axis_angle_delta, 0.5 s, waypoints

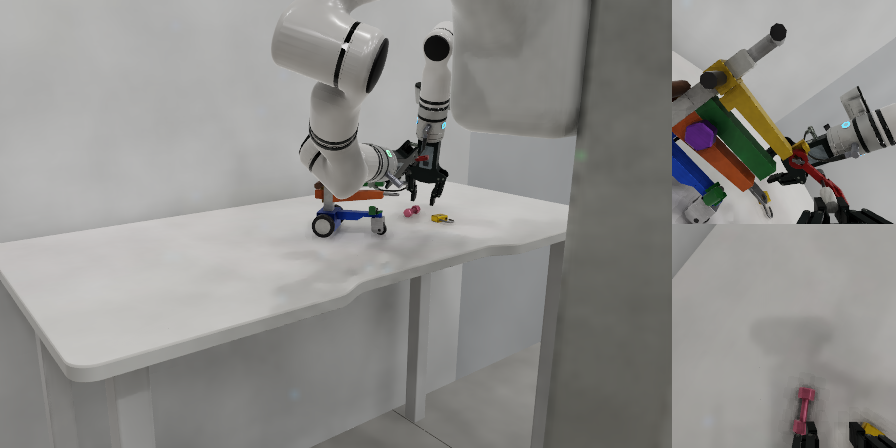R 362 -201 49, 25 -19 -95, -88 -45 -14, 35. L 263 -40 145, 39 -91 -16, -47 -34 82, 13. Camera -465 763 318, 73 -63 -26, -65 -76 0

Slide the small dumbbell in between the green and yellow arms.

right position: 2.7 2.7 0.2; rotation: -0.16 0.61 -0.78 12.8; gripper: 3.4
left position: 0.0 0.0 0.0; rotation: 0.96 -0.13 0.25 0.1; gripper: 0.0
